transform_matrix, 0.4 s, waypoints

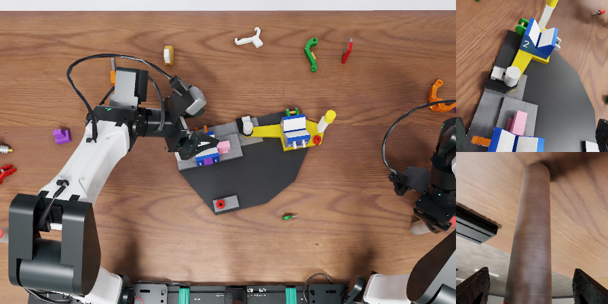R 165 -421 122, -38 -33 -87, 70 -72 -4, 59. L 356 71 152, 16 -83 -53, -89 -36 29, 93. Camera 41 24 908, 32 0 -95, 0 -100 0
right matrix: 0.609 0.696 -0.380 0.165 0.617 -0.717 -0.325 -0.421 -0.499 -0.036 -0.866 0.122; gripper: 0.059
left matrix: 0.435 -0.885 0.165 0.356 -0.423 -0.363 -0.830 0.071 0.795 0.291 -0.532 0.152; gripper: 0.093

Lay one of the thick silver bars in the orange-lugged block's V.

right matrix: 0.629 0.689 -0.359 0.162 0.603 -0.725 -0.333 -0.422 -0.490 -0.007 -0.872 0.125
left matrix: 0.435 -0.885 0.165 0.357 -0.423 -0.363 -0.830 0.071 0.795 0.291 -0.532 0.152; gripper: 0.094
